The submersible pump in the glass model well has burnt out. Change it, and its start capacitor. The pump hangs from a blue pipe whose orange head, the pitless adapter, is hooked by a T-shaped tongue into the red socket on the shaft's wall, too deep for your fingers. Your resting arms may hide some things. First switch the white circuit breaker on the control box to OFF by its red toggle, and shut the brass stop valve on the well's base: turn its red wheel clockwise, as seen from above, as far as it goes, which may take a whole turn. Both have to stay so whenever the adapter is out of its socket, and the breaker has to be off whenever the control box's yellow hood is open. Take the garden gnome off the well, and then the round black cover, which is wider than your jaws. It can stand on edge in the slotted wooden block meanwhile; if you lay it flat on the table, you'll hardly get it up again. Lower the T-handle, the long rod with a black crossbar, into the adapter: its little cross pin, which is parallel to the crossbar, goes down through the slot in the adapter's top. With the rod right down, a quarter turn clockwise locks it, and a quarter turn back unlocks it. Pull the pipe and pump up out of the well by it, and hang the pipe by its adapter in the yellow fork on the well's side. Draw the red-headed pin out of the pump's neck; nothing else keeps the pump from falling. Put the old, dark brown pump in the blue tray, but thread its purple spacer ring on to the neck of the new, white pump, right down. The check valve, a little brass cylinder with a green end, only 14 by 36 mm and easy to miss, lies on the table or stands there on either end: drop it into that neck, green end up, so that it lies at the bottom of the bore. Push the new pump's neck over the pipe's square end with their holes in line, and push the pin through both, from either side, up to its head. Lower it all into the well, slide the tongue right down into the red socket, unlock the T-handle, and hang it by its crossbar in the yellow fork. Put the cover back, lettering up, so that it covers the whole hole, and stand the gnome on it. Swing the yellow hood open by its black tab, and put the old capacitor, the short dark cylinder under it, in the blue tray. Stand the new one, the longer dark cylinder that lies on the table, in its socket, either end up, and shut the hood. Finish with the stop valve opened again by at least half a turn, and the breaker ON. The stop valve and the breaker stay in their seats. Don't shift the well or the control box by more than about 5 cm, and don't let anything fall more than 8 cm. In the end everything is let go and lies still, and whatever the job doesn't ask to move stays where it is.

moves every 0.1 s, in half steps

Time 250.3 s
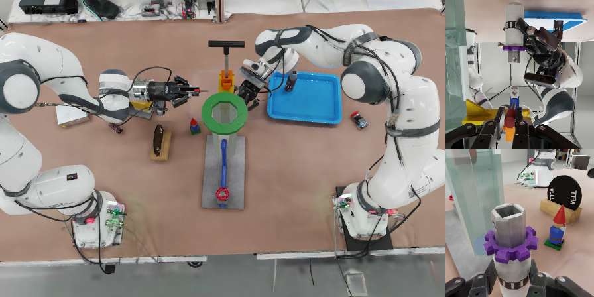C568 R504758395442546433423497564040e600650366 L473720398600500499501501600014e371623338

R468488503496468492490
R474480501496470492490
R476478501496474492490
R486484501496480490490
R496476500498486490490
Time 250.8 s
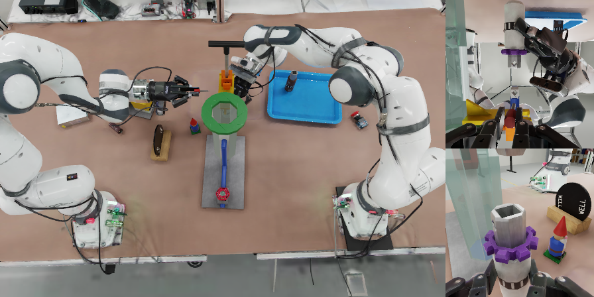C568 R498756395451546426416496553040e595658369 L473720398600500499501501600014e371623338

R504464498498490490490
R510466496498492490490
R512472496498492488490
R514480495498492488490
R514484493498494488490
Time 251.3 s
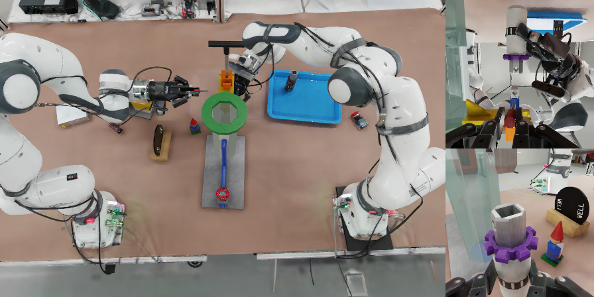C568 R497753396452546425415496552040e595659369 L473720398600500499501501600014e371623338

R514486491498494488490
R514486491498494488490
R514486491498494488490
R514486491498494488490
R514486491498494488490
R514486491498494488490
R512486492498494492490
R508488496500496494490
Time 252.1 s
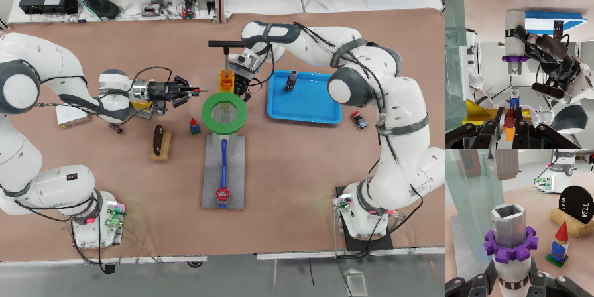C568 R498752395455546424414499550040e595659369 L473720398600500499501501600014e371623338

R506494498
R506498498
R506498498
R506498498
R506498498
R506498498
R504498498
R504500500
hold
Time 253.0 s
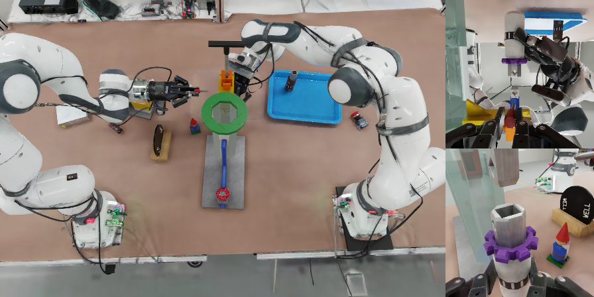C568 R499752395456547423413500550040e595658369 L473720398600500499501501600014e371623338

hold
hold
hold
hold
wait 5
R500492498498492502490
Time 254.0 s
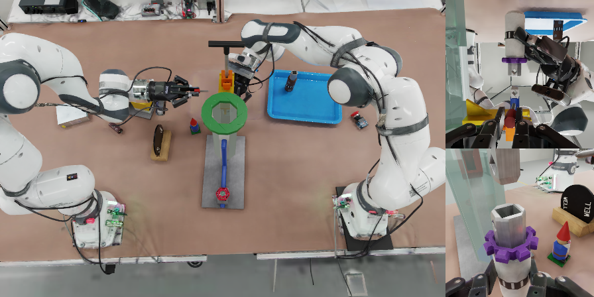C568 R499752395457547423413501549040e594658369 L473720398600500499501501600014e371623338

R500486498498484502490
R498482502498486502490
R492486508500490502490
R490496510
R492502510
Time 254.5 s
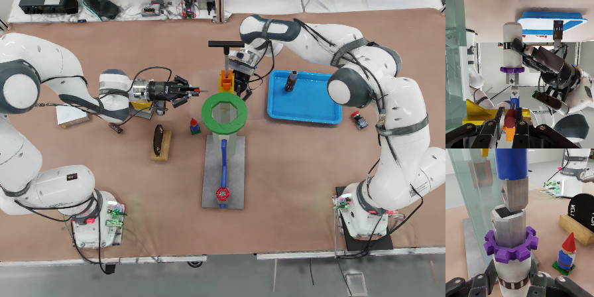C568 R500747394462547420410500544040e594658368 L473720398600500499501501600014e371623338

R492504510
R494504508
R494506508
R494508508
R494508508
R494508508
R494508508
R494508508
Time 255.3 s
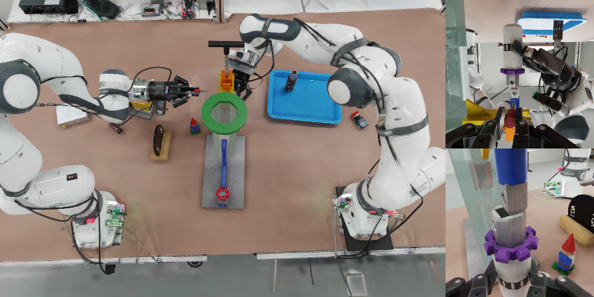C568 R500746394462547420410500543040e594658368 L473720398600500499501501600014e371623338

R494508508
R494508506
R494508504
R496506502
hold
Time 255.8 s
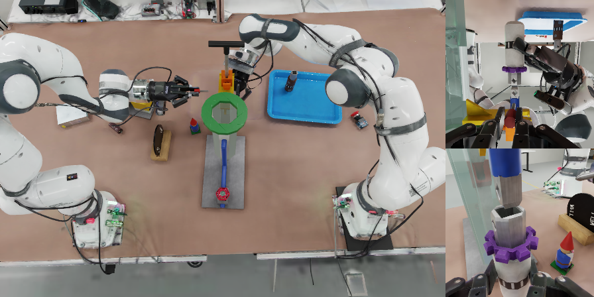C568 R499747395462546420410500543040e594660369 L473720398600500499501501600014e371623338

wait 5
R498498500
R498496500
R498494500
R498492500
R498492498
R498490498
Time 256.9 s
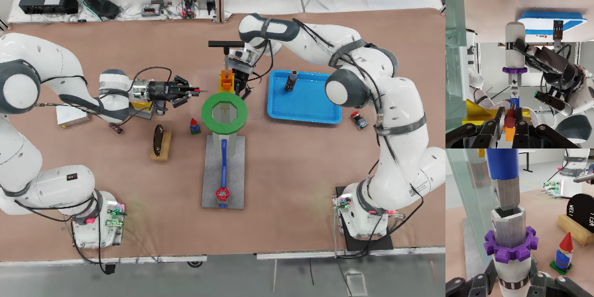C568 R499747395462546420410500543040e594660369 L473720398600500499501501600014e371623338

R498490498
R500488498
R500490498
R500490498
R500492498
R500492498
R502494498
R502494498
R502494498
R502494498
R502494498
R502494498
R502494498
R502494498
R504494498
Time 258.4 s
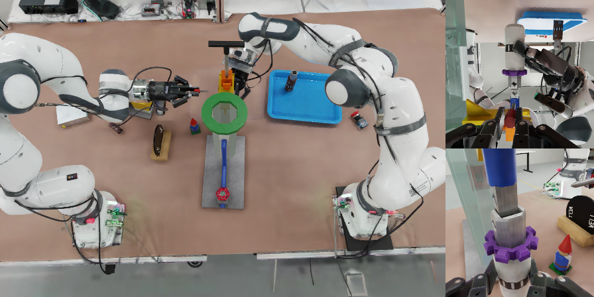C568 R498746395462546420410500543040e593660369 L473720398600500499501501600014e371623338

R504496498
R504498498
R504500498
R504500498
R504496498
R504492498
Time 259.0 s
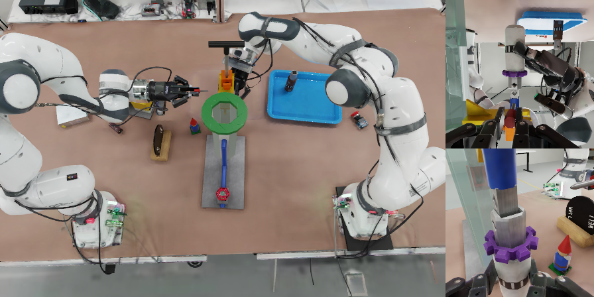C568 R498745395462546420410500543040e594660369 L473720398600500499501501600014e371623338

R504488498
R504484498
R504484498
R504484498
R504484498
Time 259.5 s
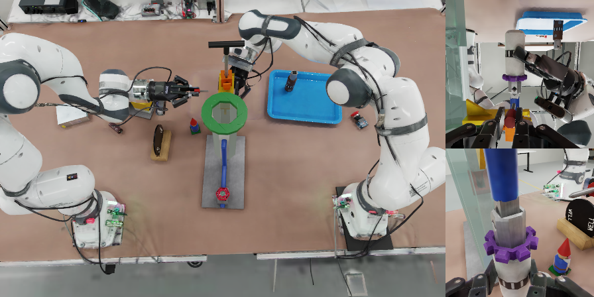C568 R498743395462547420410500543040e594659369 L473720398600500499501501600014e371623338

R504486498
R504486498
R504486498
R504490498
R504492496
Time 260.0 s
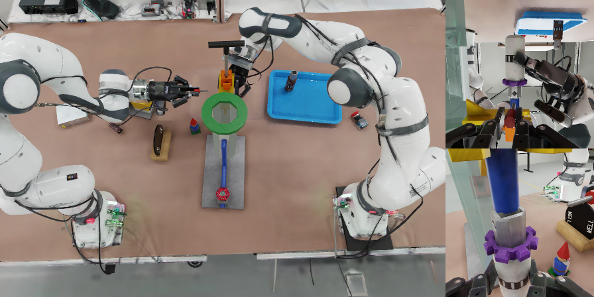C568 R498741395462547420409500543040e594658368 L473720398600500499501501600014e371623338

R504496496
R506498496
R506500496
R506500496
R506500496
R506500496
R506500496
R504498496
hold
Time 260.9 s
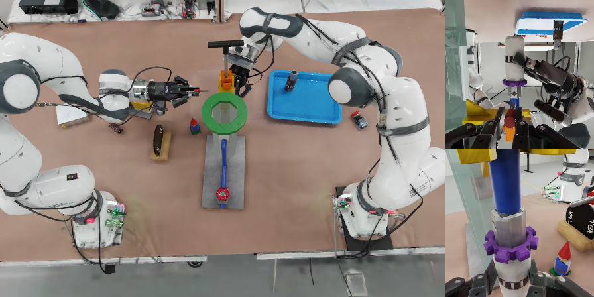C568 R499740395462546420410501543040e594657368 L473720398600500499501501600014e371623338

hold
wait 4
L520500497500498498490
L534500493
L542500494
L546500498500494498490
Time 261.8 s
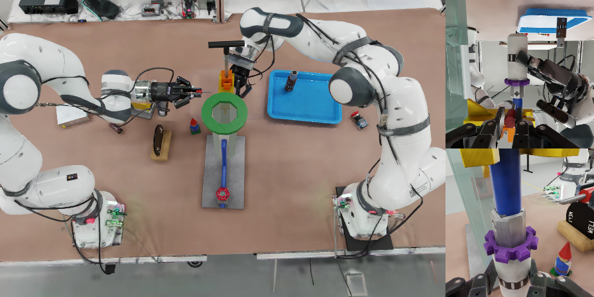C568 R499740395462547420410501543040e595657368 L476719396600499498502501600014e371623339

L544504502502494500490
L540506505502494500490
L534508509504494500490
L530508513504494500490
L529508515504494500490
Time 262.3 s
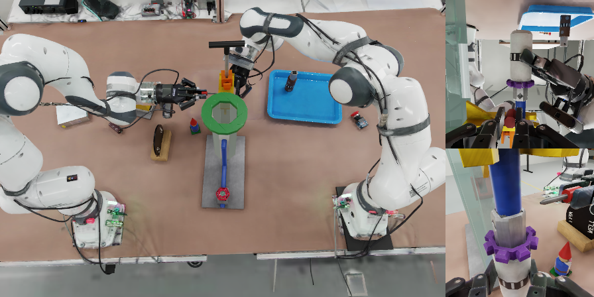C568 R499740395462547420410501543040e595657368 L481719395600498498502502600014e373623339

L529506517504494500490
L531506517504494500490
L529506519504494500490
L529506519504494500490
L525506519504494500490
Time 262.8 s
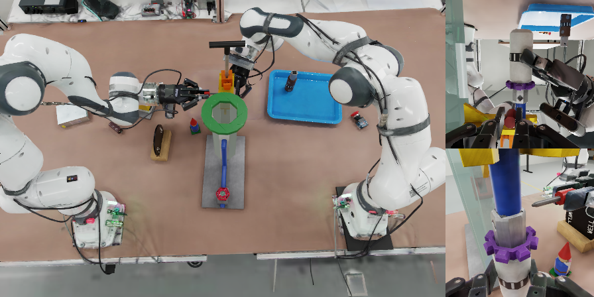C568 R499740395462546420410500543040e595657368 L483719395600498499501502600014e373623339

L521506519
L517506519
L517506519
L515506519
L516504513
